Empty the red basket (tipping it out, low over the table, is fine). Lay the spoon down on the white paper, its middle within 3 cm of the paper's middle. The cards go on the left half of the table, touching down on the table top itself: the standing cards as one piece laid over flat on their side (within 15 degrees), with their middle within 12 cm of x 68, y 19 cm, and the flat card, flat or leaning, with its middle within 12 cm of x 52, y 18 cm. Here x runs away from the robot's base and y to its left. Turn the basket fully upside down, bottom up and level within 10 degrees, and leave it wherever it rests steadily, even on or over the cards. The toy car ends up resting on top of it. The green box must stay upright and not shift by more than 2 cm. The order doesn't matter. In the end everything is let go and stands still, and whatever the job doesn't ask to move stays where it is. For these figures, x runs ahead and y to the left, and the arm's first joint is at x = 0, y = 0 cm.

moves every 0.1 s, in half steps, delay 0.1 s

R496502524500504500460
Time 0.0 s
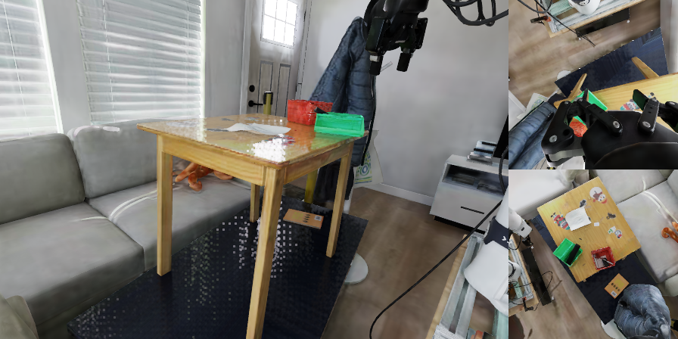C517 R571490406506598520415515449088e666439326

R491504551501508503460
R488506580501512503460
R485508600503516503460
R484506608503518503460
R481504610503518503467
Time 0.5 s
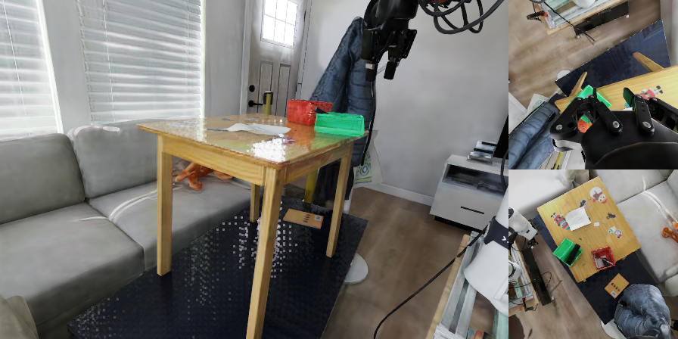C517 R570492414504598520413513453053e662436328

R481502611503518503477
R481500611504520502486
R484498582502516501495
R484498582504514502500
R484498589504516502500
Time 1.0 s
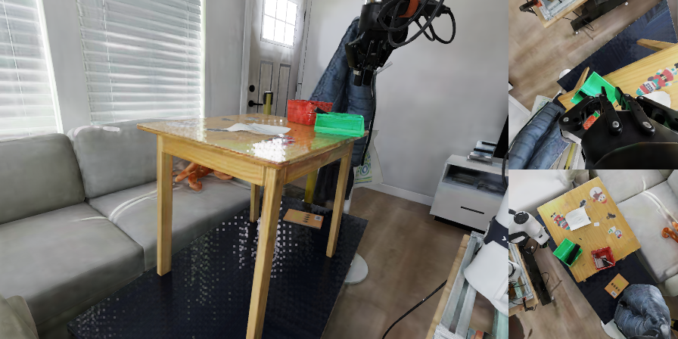C517 R567494431504598519409511461025e653430336

R485498602506518502500
R490496580504514502500
R487498586504514502500
R485498591504516502500
R485500602506518502500
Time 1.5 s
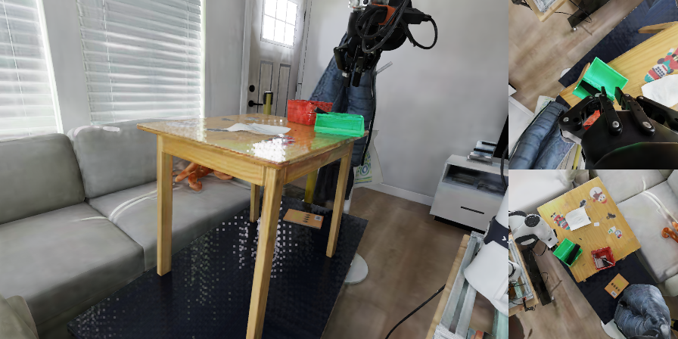C517 R565495444503598520406510468025e645426344

R487500581504514502500
R487502586504514502500
R485500591504516502500
R484500604506518502500
R488498584504514502500
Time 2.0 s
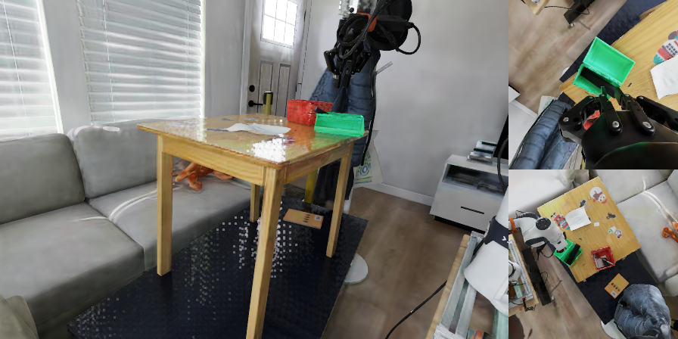C517 R562496458503598521403508476025e639424353

R486500588504514502500
R487500592504516502500
R484500604505518504500
R489500582504514502500
R488502589504514502500
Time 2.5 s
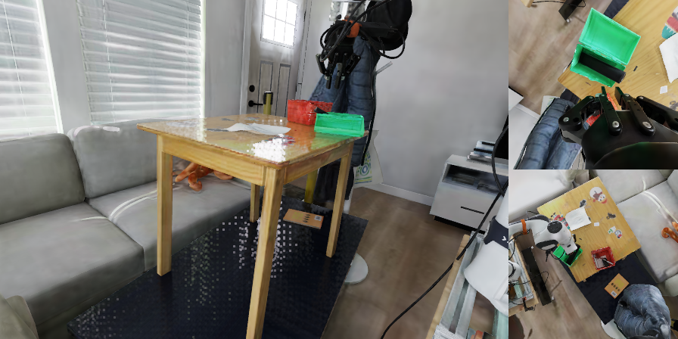C517 R560497472503598521401506484025e632423363

R486502594504516502500
R484500604506518502500
R488500584504514502500
R488502589504514502500
R486504594504514502500
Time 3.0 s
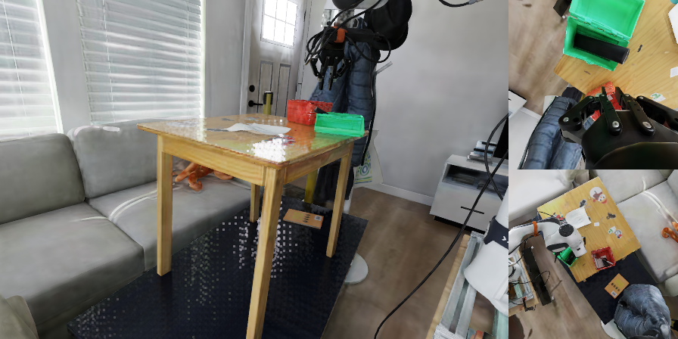C517 R558499486503598521400504492025e627425375

R486504605506516502500
R488502584506514502500
R488508589504514502500
R488508590504516502500
R487508592506516502500
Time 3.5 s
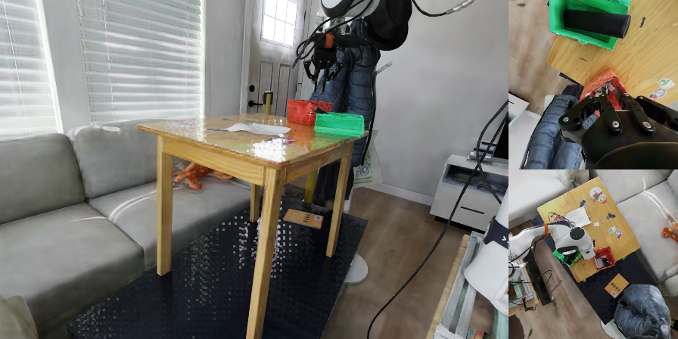C517 R555501499502598522400502500025e622427385

R490508585504514502500
R492508575504512502500
R494506565504510502500
R495504557504510500500
R497500549504508500500
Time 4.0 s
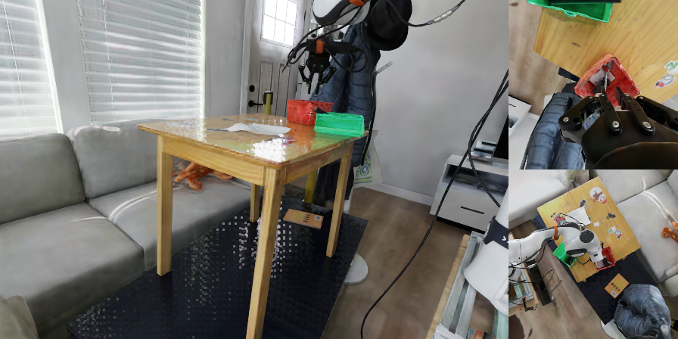C517 R553504511502597522400500506024e617432395

R498500540503508499500
R500498537503508499500
R501498533503508499500
R504500532503506499500
R505500530501506498500
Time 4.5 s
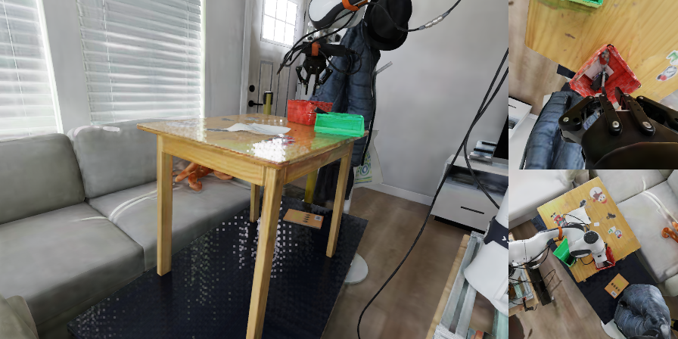C517 R552505517501597523400499509024e615434399

R505498524501506498500
R507496518
R508496512
R509494508
R510494507
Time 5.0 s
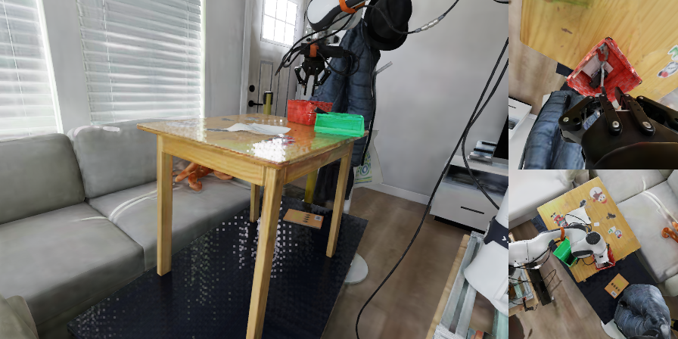C517 R551505519501597524400499509024e614436401

R510494507
R510496507
R508496506
R507498503
R507498503
R507498503
R507498503
R507496503
R508496501
R508496501
R508498501
R508498501
R508498501
R510522498
R514548493500506496500
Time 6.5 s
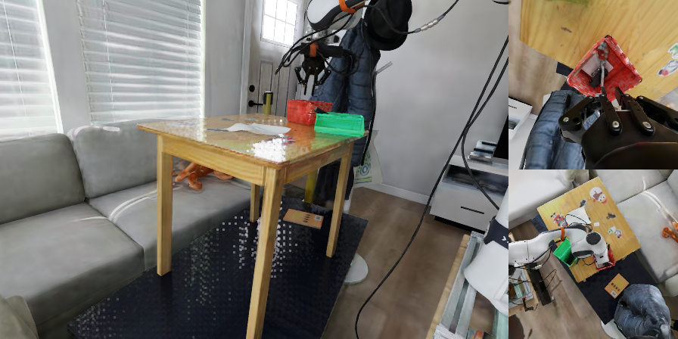C517 R552505520501597524401499510024e614436402

R512570497501506498500
R511582500
R508576508
R509568510
R507550509
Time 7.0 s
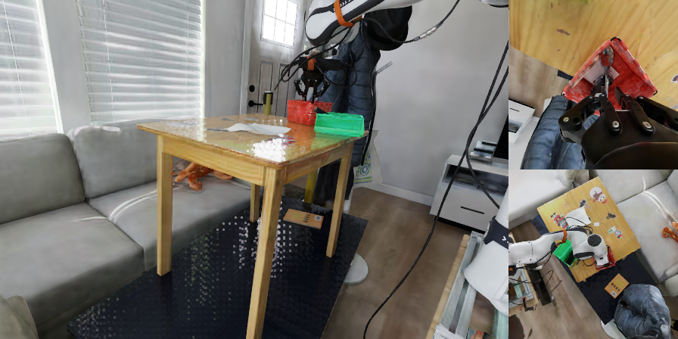C517 R553517520503597522401500513024e614437403

R505536509
R504520506
R505512504
R506506502504502502476
R506504502504502500476
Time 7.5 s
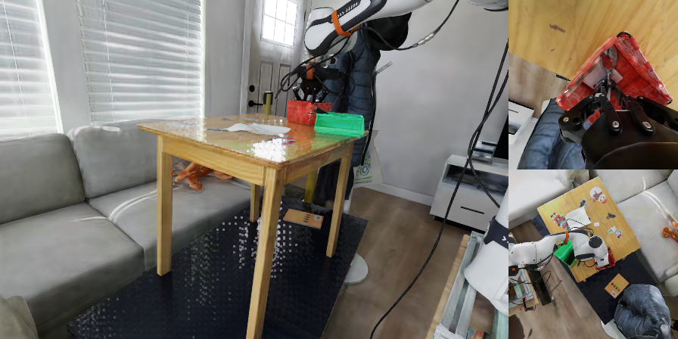C517 R553523521503597522401500513023e613438405

R504502502504500500480
R504502502504500502489
R502502501504500502494
R502502501504500502494
R502502501504500502494
R502502501
R502504501
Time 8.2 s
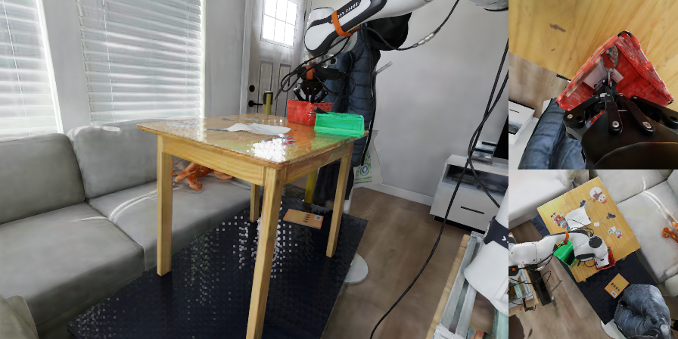C517 R553523521504597523401501513007e613438405

R504502500
R505504498
R505476498
R506450496
R506418496490500502494
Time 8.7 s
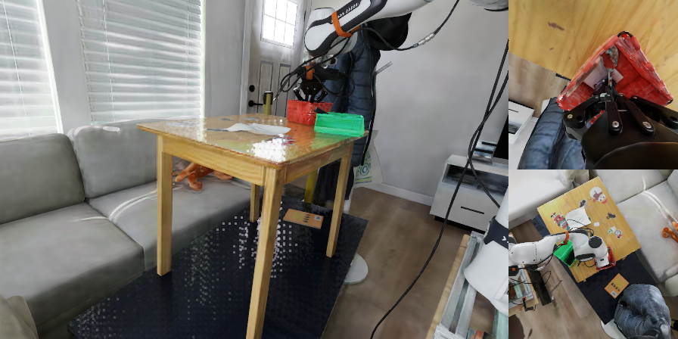C517 R553523522503597524401500513007e613438405

R506394492478500501494
R505392489468500504494
R495402491462496508494
R487440499470494509494
R482476507480492507494
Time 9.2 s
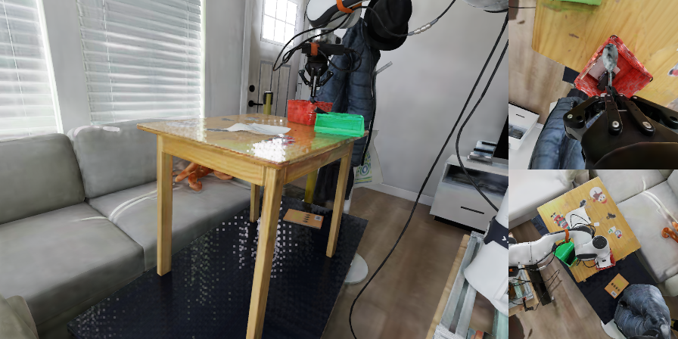C517 R556505520504599512401502517007e613439406

R479500508487492505494
R480506502490494504494
R482502497491494505494
R485496494491494505494
R487492490493494506494
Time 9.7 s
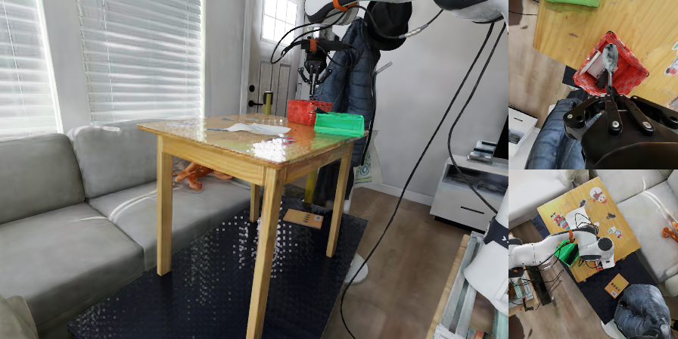C517 R555504522503600508401502516007e611443411

R488492488493494506494
R488492488493494506494
R489494489493494506494
R489494489493494506494
R489494489493494506494
R489494489493494506494
R489494489493494506494
R491494490494494504494
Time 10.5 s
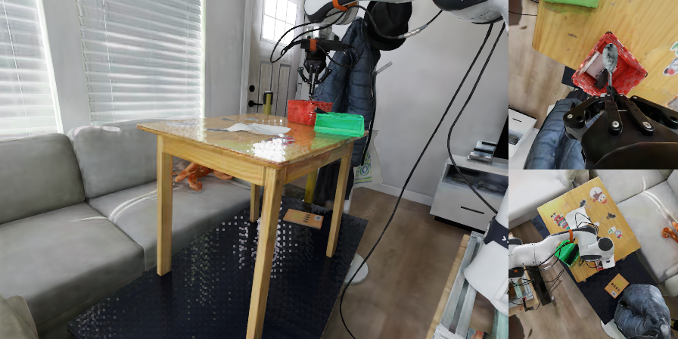C517 R554504522502600508401501515007e611444411

R496496494495496502494
hold
hold
hold
hold
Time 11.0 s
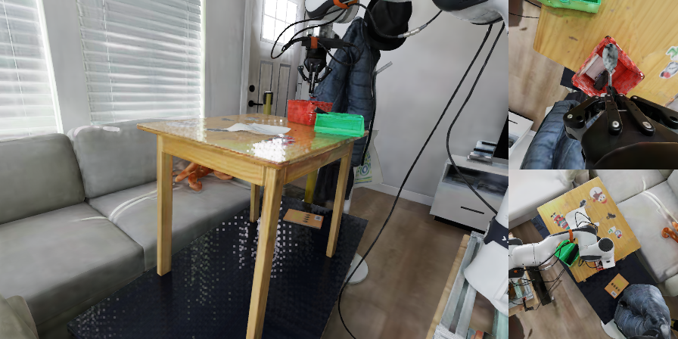C517 R554503521501600505401500514007e611444412

hold
hold
hold
hold
hold
